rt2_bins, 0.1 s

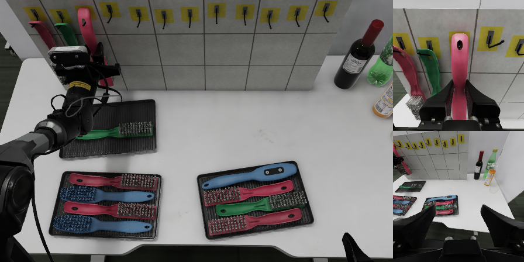R 102 -283 259, 86 16 -48, 13 -99 -10, 99. L 531 280 233, 99 1 -14, 1 -100 0, 23. Camera -6 -2 853, 46 4 -89, 3 -100 -3

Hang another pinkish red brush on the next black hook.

0 128 128 128 128 128 128 0 128 128 128 128 128 128 255
